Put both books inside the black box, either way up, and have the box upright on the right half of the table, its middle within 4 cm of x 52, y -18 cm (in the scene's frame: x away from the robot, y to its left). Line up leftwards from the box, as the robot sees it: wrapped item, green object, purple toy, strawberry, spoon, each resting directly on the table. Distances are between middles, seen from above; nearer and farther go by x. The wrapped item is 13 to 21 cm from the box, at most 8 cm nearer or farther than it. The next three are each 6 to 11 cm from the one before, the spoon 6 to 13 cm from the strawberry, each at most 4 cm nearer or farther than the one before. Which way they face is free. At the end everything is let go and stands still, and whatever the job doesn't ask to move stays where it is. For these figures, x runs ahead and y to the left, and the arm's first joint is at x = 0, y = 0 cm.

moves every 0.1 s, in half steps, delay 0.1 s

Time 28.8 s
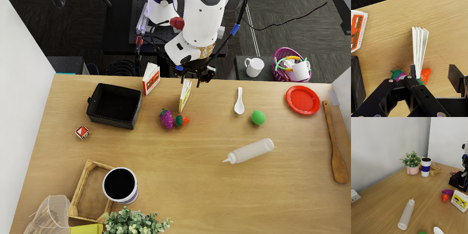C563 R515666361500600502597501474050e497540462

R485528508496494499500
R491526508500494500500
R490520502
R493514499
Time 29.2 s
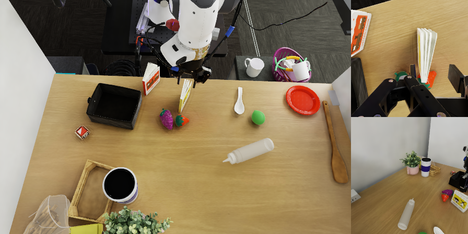C563 R513669363500600502597501475050e496540462

R493508496496494499500
R493504496496494499500
R494504495496496499500
R494504495496496499500
R494504495496496499500
R494504495496496499500
R494504495496496499500
R494504495496496499500
R494504495496496499500
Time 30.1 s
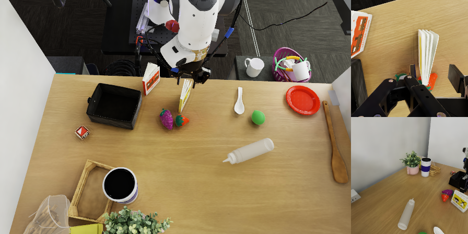C563 R513670363499600503597501476050e497541461

R494504498
R494504500
R496502502
R496502502
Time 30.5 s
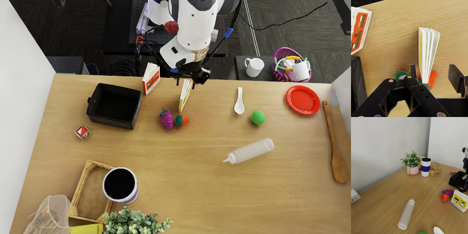C563 R513671362500600502597501477050e497541461

hold
hold
hold
hold
hold
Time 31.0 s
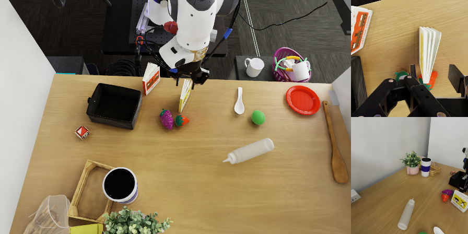C563 R512671362500600501597501477050e497541461

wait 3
R502510501
R501522498496500499500
R501548498496506499500
R501574498496512499500
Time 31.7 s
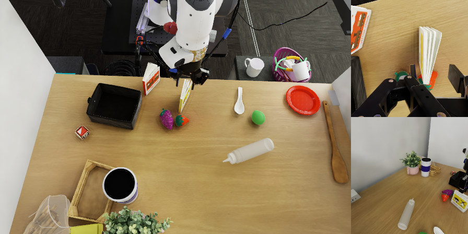C563 R512672362500600500597500477050e497541460

R501582498497512500500
R500584497499512502500
R503560497503508503460
R504538498507506504460
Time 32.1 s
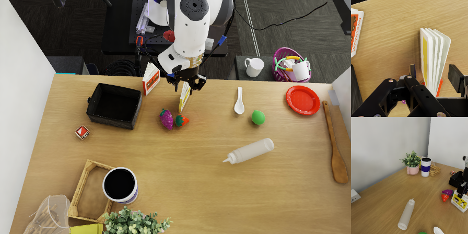C563 R512683363501600498596499473048e498543456

R507518495506506502460
R508506491504506501464
R509504489504504501473
R509504492504504501481
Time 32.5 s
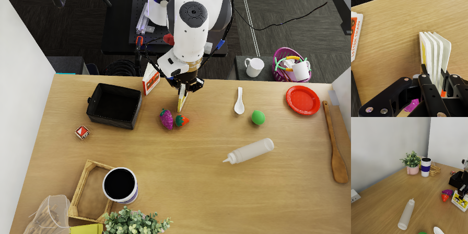C563 R511686364500600499596499473020e499544453

R508488494506504502481
R507472498509504502481
R501436498509504502490
R496400499509504502490
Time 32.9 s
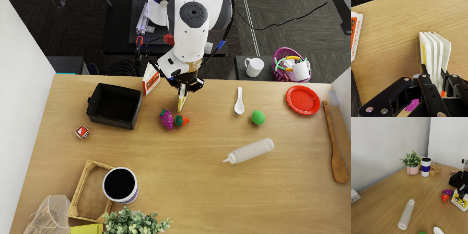C563 R511685363500600500596500473020e499543454

R464370493507502504490
R434352488505500504490
R389354479503496505490
R360362473502494504490
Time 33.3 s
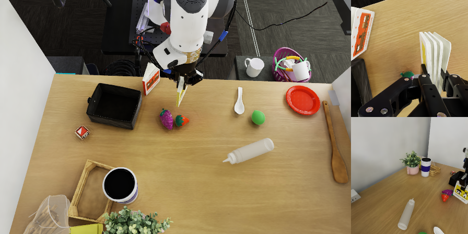C563 R507669361501600502596499472020e495541461

R338392468502492504490
R330420463502490504490
R335466462503490505490
R342502460503490505490
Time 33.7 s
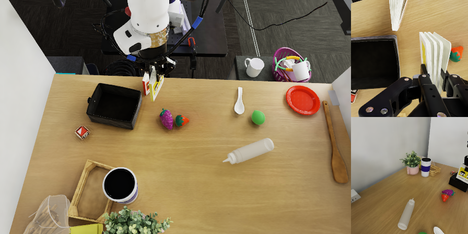C563 R480652356502600498597497475020e490539466

R371548464506490505490
R393584462506492505490
R432610463505494504490
R456626465505496504490
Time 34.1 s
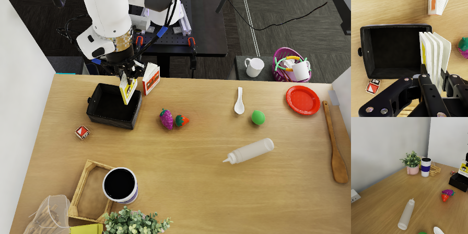C563 R463658354502600499598498479020e488541461

R478624471505498504490
R491616474
R497588476500498503490
R501564477
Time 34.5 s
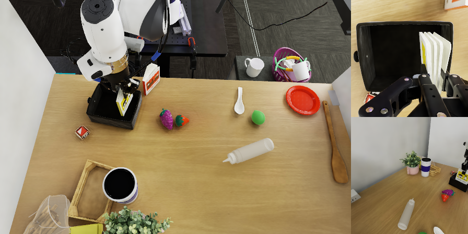C563 R459676352500600501598500479020e489545448

R501542480496498502490
R501528480494498500490
R503520484
R503516490
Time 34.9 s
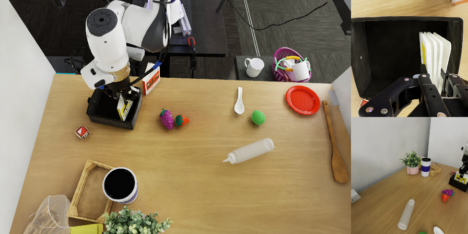C563 R459683351499600499598500480020e489548443

R507512495503500500490
R507510498506500500490
R508508496
R508506496
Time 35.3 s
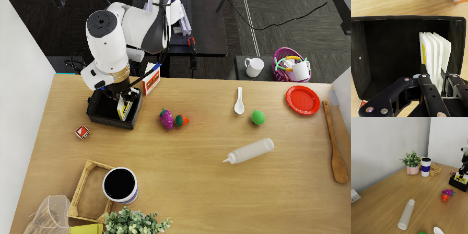C563 R458685351499600499598500480020e489549442

R508504494506500500521
R508502494504500498521
R508502494504500498521
R508502494504500498512
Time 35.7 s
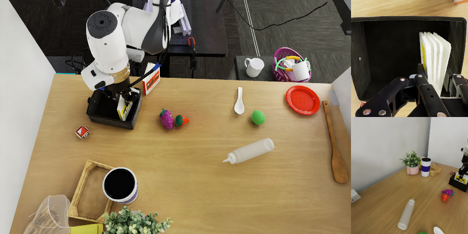C563 R458685351499600499598500480033e489549442

R508502494
R508502494
R507502495
R504502495
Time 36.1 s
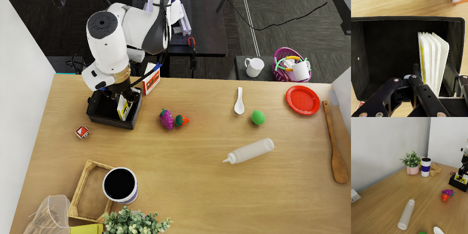C563 R459685351500600499598500480040e489549442

R501504496
R500504497
hold
hold
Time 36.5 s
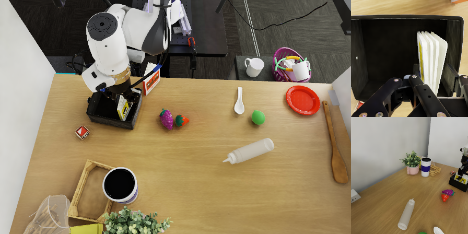C563 R459685350500600500598500481040e489549442

hold
hold
hold
hold
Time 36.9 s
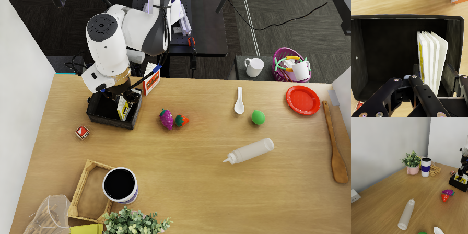C563 R459685350500600501598500481040e489549441

hold
hold
hold
R500484503503500500500
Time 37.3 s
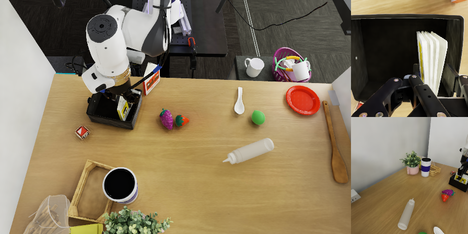C563 R459685350500600501598500480040e489550441

R502470507506500500500
R504438511
R504408517504500501500
R515386541503504503500
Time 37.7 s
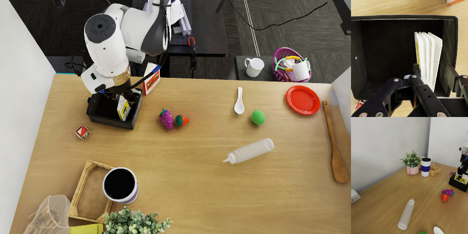C563 R461681350502600504598499480040e489548444

R527374565500508503500
R546392594497514503507
R564416623497518503507
R576454639495518503511
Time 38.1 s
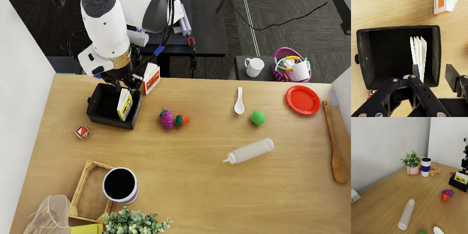C563 R464666355501600504597500474045e488543455

R583480644492518504507
R576508630487516502512
R566528608485514503507
R546548579486508501500
